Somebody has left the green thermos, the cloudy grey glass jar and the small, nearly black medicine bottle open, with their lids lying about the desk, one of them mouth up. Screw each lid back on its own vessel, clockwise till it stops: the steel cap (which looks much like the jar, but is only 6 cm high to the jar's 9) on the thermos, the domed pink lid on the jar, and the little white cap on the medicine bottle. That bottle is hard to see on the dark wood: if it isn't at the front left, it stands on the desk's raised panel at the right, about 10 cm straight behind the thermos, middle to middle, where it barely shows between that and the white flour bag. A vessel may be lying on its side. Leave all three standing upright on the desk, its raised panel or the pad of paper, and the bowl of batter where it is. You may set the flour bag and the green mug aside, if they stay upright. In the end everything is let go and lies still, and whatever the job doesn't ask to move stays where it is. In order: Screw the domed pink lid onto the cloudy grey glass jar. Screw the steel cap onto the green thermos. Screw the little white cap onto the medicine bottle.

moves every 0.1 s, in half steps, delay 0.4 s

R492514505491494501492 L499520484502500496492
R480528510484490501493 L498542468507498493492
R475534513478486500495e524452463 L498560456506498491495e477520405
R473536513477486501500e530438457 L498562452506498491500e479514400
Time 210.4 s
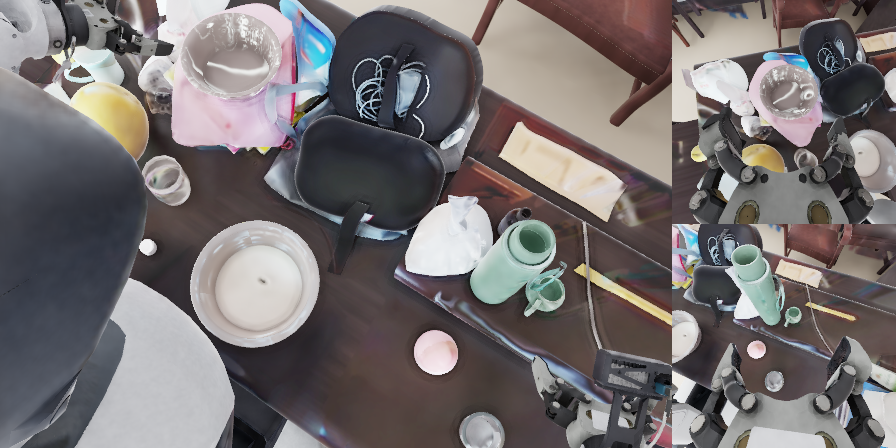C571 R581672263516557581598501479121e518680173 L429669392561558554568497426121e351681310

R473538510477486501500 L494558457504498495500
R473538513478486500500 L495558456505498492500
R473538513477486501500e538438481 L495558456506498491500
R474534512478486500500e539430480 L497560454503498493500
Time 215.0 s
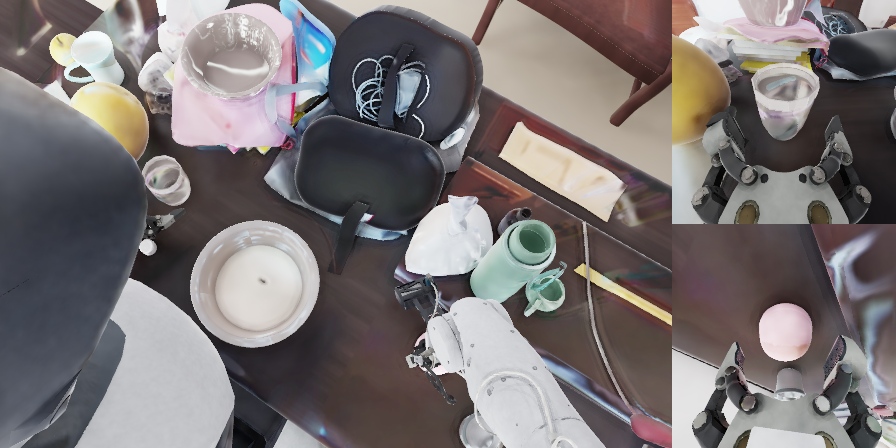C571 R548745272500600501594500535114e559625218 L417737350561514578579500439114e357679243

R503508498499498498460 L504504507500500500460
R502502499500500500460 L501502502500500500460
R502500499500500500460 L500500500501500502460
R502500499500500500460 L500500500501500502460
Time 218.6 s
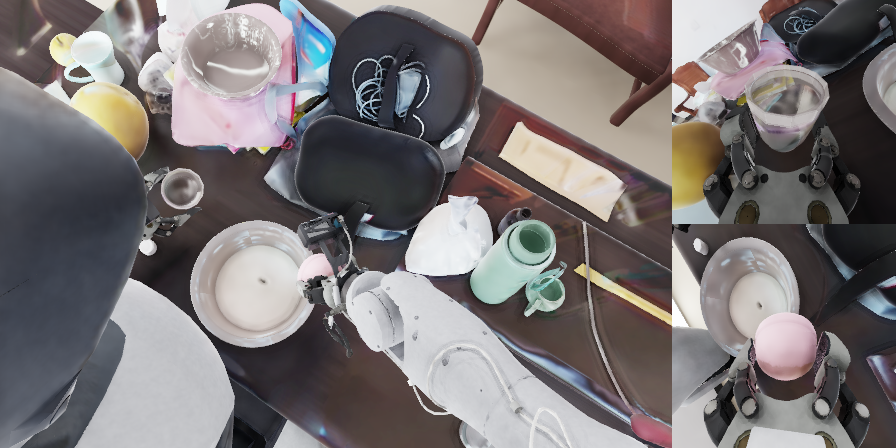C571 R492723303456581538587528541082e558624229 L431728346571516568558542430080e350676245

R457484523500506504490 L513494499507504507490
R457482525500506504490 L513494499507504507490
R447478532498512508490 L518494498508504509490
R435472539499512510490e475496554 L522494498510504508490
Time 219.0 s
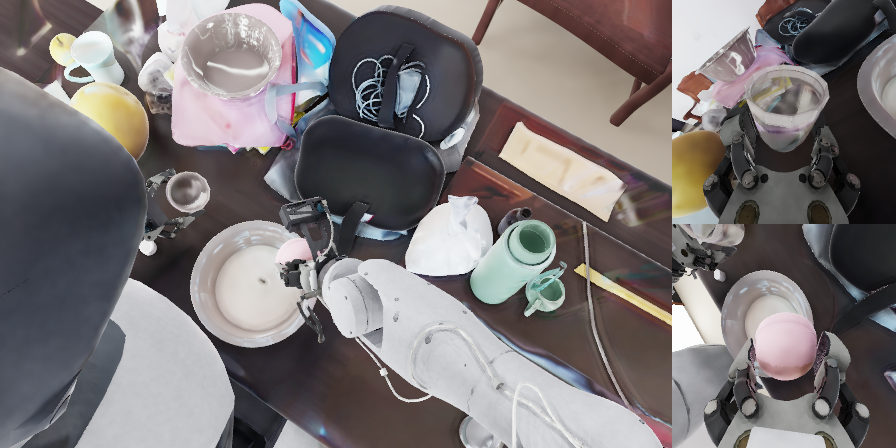C571 R483719309454578542588533534082e556624236 L433728345572516567553549431080e350676245

R457484525500508507490e478484543 L516494499508504505490
R460484526500506504490 L516494499506504506490
R453482535499512506490 L518494498509504511490
R441476538500512507490 L522490498510504508490
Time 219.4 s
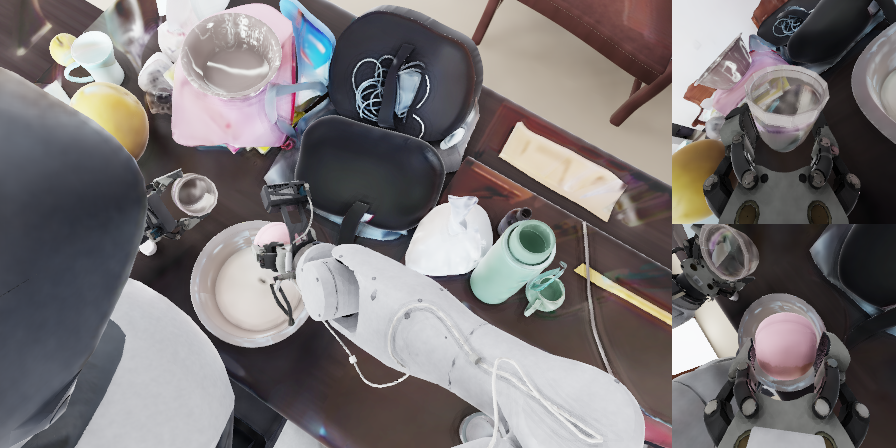C571 R473715315454577545589538527082e553624243 L436728344573518566548556432080e350677246

R454484525500508507490e473488539 L516492499508502505490
R464492521500504504490e470482538 L514490496505502504490
R474498522500504500490 L515488493505502504490
R472498520499504503490 L515486493
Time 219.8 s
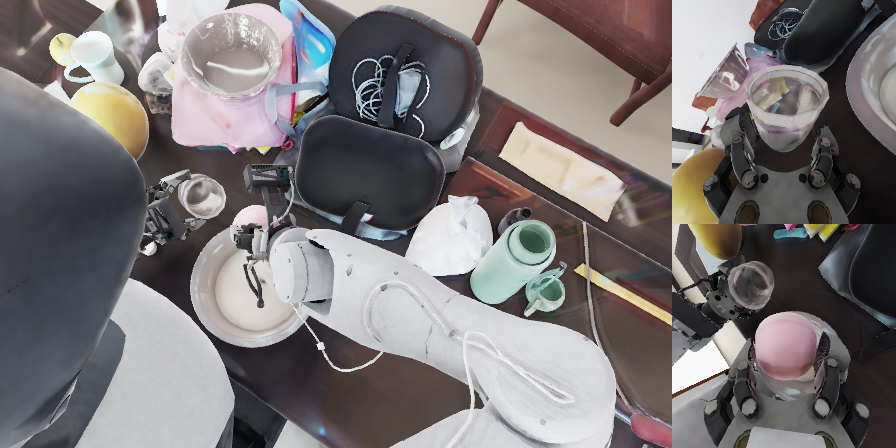C571 R465712321455575549589541519082e549623252 L439727343574519565542562434080e350677247

R475498516500504504490 L510490494503502501490
R480500513e474480526 L508490495
R483500511e472472527 L507492496501500502490
R489498509502500499490 L506494498
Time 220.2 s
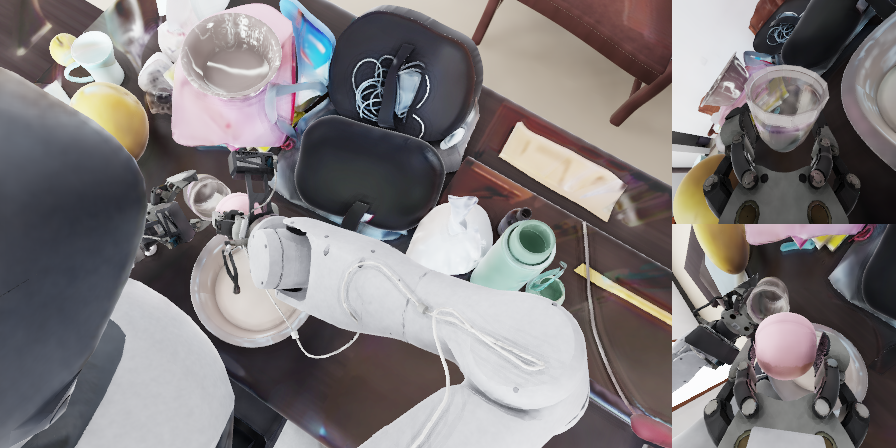C571 R459710325455574550589544515082e544622258 L442726342574519565539566436080e350678247

R489498509 L506494498503500501490
R490500506498502501490e484486515 L505494497
R488498508e479480516 L506492498501500502490
R491498508502502499490 L504492500
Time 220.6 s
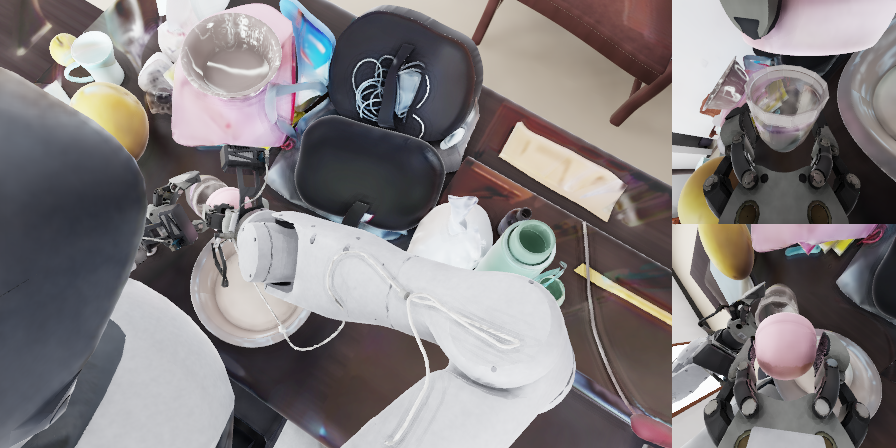C571 R454710328454573551588546513082e540620263 L444725341574520564538567436080e350677247

R494498506 L503494498
hold
Re492490505
Re492490505
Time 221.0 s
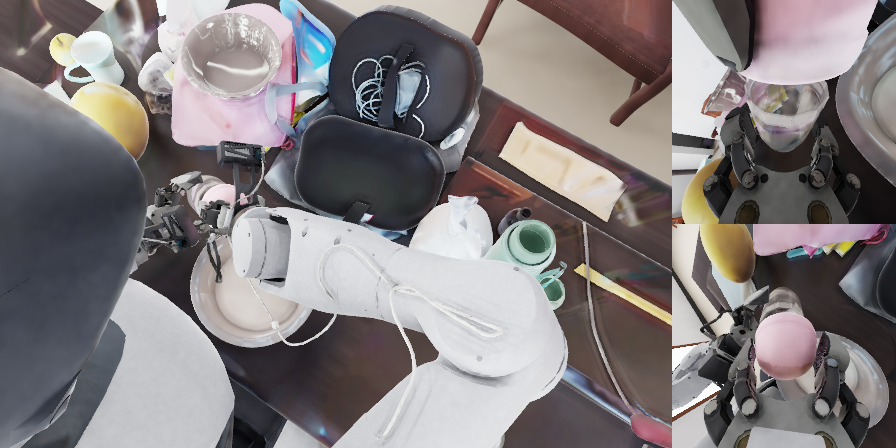C571 R453710330455573552588547511082e537619265 L444724341574520564537568437080e350677247

hold
hold
hold
hold
